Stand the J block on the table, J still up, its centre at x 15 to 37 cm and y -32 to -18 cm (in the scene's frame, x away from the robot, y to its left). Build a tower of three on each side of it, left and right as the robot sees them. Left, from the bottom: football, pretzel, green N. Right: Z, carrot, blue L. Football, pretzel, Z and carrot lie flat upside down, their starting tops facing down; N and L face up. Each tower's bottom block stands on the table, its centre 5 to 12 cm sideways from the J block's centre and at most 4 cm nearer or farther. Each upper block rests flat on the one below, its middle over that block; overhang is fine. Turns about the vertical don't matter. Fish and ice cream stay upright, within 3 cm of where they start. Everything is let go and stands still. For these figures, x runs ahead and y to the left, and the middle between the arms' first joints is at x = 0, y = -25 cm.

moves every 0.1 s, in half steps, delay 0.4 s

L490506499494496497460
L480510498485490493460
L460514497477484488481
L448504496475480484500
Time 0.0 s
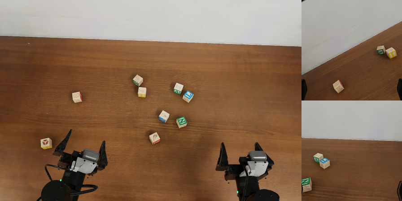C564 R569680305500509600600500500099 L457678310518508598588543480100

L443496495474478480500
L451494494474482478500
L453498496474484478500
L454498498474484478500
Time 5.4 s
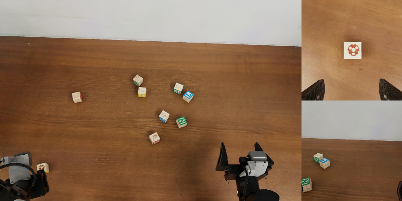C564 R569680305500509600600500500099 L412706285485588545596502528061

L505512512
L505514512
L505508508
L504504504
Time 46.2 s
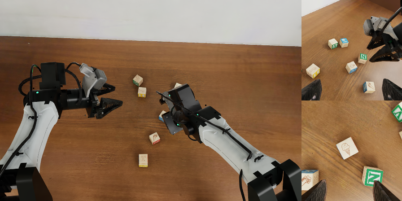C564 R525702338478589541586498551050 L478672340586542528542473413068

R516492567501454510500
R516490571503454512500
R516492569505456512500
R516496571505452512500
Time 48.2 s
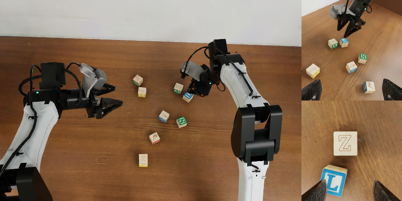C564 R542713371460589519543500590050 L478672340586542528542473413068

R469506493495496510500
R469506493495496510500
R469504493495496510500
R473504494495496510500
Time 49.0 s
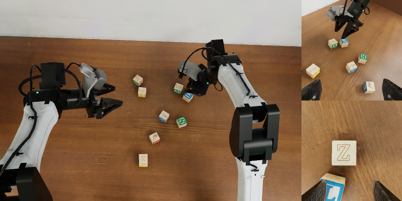C564 R539714372457588519542500591050 L478672340586542528542473413068

R500492504
R502498502
hold
hold
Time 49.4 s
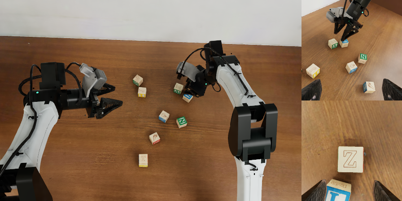C564 R538714372454587518541502591050 L478672340586542528542473413068

R490514503500500498510
R478526506500500498510
R471532509500500498505
R479528508
R491514509
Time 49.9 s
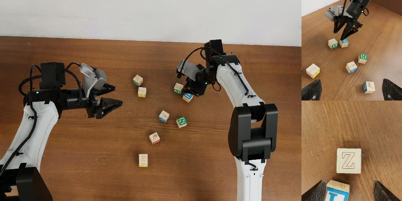C564 R538714372454587518541502591055 L478672340586542528542473413068

R501504510
R503502512
R503502510
R503504510
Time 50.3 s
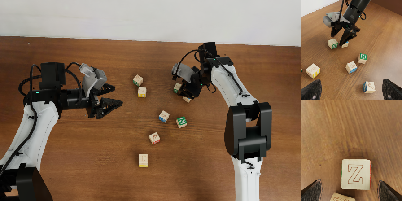C564 R533718372454587516540505591059 L478672340586542528542473413068

R499512510
R495520508
R490524505
R488524503
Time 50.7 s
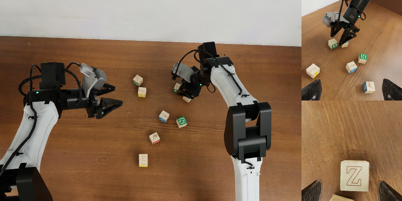C564 R533718372454587517541503591059 L478672340586542528542473413068

R490518503
R492516503
R492516505
R492514505
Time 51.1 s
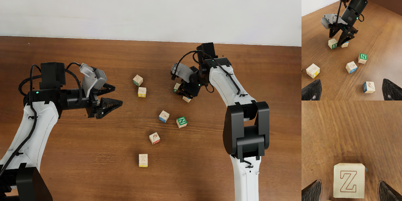C564 R533720374454587518541502591059 L478672340586542528542473413068

R492512503
R494506501
R496502502500500500491
R498500502502500500491
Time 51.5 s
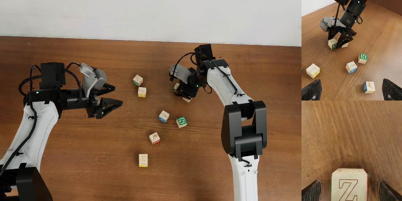C564 R532723374455587518541503591059 L478672340586542528542473413068

R498502502502500500495
hold
R499504494
R499504494
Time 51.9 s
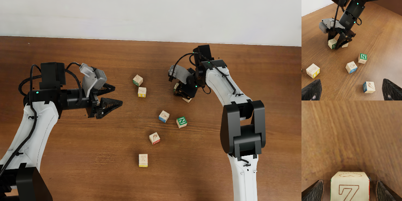C564 R531724374455587518541502591051 L478672340586542528542473413068

R499504494498500498467
R499504494498500498467
R501504494498500500485
R501504494498500500488
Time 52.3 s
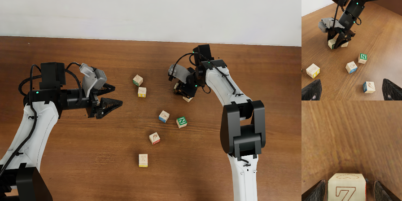C564 R531724375454587519541501591051 L478672340586542528542473413068

R501504494498500500488
R501504494498500500488
R501504494
R502502496
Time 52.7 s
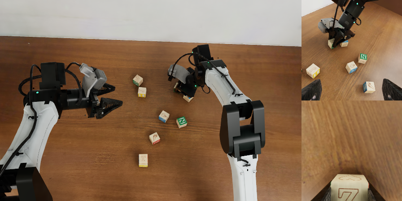C564 R531724375455587519541501591030 L478672340586542528542473413068

R502504496
R502502496
R502502496
R502502496
R502502496
R502502496
R502502498
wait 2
R500472504502500502490 L502502498502500498492
R501442506504502504490 L506502496502500496492
R499442508504502504490 L506502496
R495416512503504512490 L511508485499502494500
R493388517502508518490 L514510479503502492500
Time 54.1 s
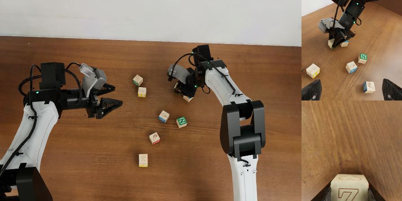C564 R531724375455587519541501591031 L478672340586542528542473413066

R488370519500514526490 L518510472503504490500
R486364525501518534490 L521508468501506488500
R483372510497520538490 L524508470503506486500
R478374500495520541490 L526508470503506486500
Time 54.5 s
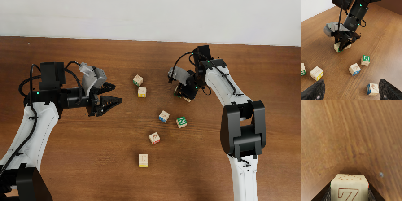C564 R531723370454588511542510590031 L478672342586540531542477412061

R475380490493520541490 L527508466499508486500
R474392478489520541490 L529508463499510486500
R476406474487520539490 L529508463501510486500
R478412474485520539490 L531508463501510486500
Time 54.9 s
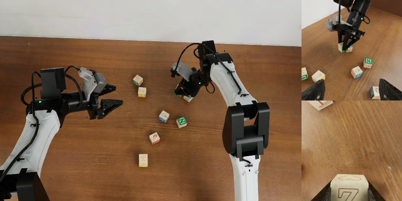C564 R530714368445583506547525584031 L479673341587536534542482411061

R478410478487520541490 L531510463499508486500
R478408480487520541490 L529510463497508486500
R478406480487520541490 L529512461495508486500
R478406478487520541490 L527512464497510488500
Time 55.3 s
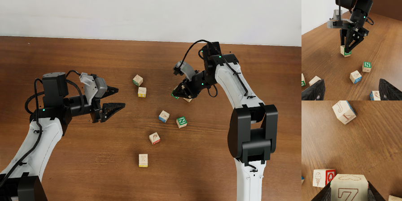C564 R526707360432573501551546573031 L481673339589529535540485410061

R478408476485520541490 L527514462497510488500
R480408476485520541490 L527514464499510488500
R480408476483520540490 L529514461497510488500
R482408473481520540490 L527516462495508488500
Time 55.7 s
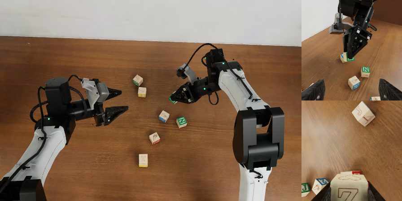C564 R524703354422563500549561562031 L484673337591524535539488409061

R482410471479520540490 L527516462495508488500
R483412469477520540490 L525516464495508488500
R483414465473520540490 L525518464493510489500
R483414463469518541490 L525522464493510491500
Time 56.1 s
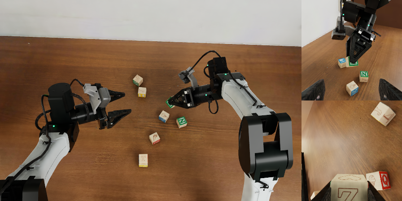C564 R521698347412548503543577547031 L486673335592517535536493407061

R480418460465516539490 L525528466491508491500
R480422458461514539490 L525532468489508491500
R480428456457514538490 L523536468487508491500
R478432452451512536490 L524536470487508491500
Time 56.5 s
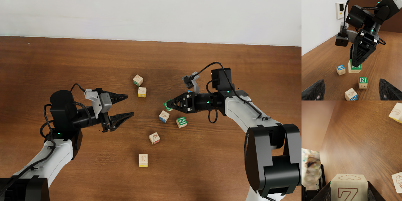C564 R519693342406534510535586537031 L488672333593510534535498406061

R478440458449512536490 L524534472489508491500
R479444466449514536490 L526532474489508491500
R480456480449514532490 L530532477487506493500
R482466496452514528490 L533532483485504493500
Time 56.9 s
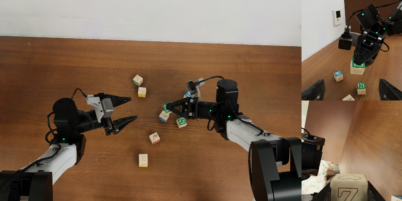C564 R516686335403514518519595525031 L491672330595504532532502405061

R485474513465514519490 L533528489486502495500
R486484521477510510490 L530528495486500497500
R488486523490508505490 L526524498488498499500
R488484521500508504490 L524520500490496501500
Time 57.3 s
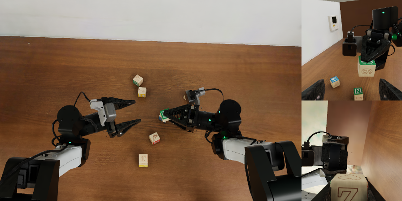C564 R514680328402502520504599510031 L494673328596499529529505404061

R488482521504506504490 L522516502492496501500
R488482521506506503490 L522514504494496501500
R488482521508506503490 L521512506
R490478521510506503490 L517512507
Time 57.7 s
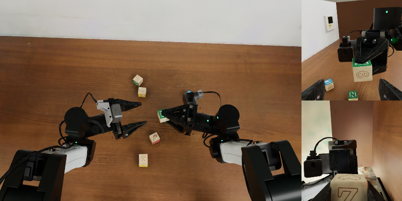C564 R512680328403500523499600495031 L499675327596499527527501404061

R492476521510504501490 L511510507
R494476521510504501490 L508508505
R494474521512504503490 L508508503
R494472521514504503490 L508508503
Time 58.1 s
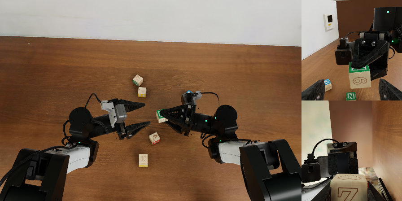C564 R511681328403501523499600493031 L501676328596499527527500404061

R496474520512504503490 L508508503
R497482514508504501490 L506506503
R499490508506502501490 L502502502
R498494504
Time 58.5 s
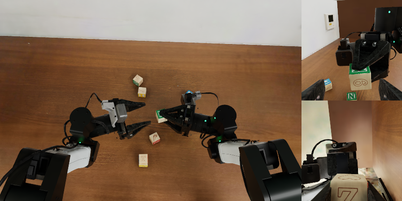C564 R510681328403501524499600493031 L501676328596499528528499404061

R498496502
hold
hold
hold
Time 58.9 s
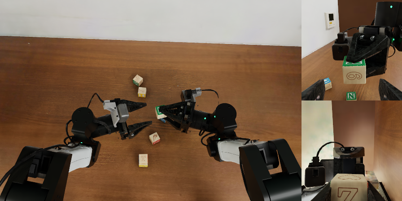C564 R510678330403499525498600497031 L502677328596500529529498404061

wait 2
L520504502
L541508507
L551508512
L548504518
L534500519
L524500518
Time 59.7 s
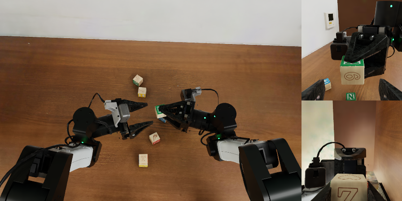C564 R510678330403498525498600498031 L504677328596500528528498404061

L509502513
L503504508
L498504504498498500491
L500506502498500500491
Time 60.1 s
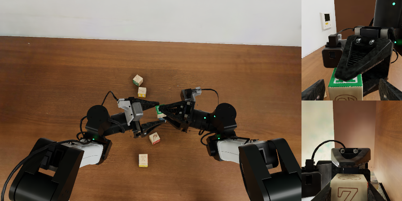C564 R510678330403498525498600498030 L513677330596499527527499404061

L500506502498500500495
hold
hold
hold
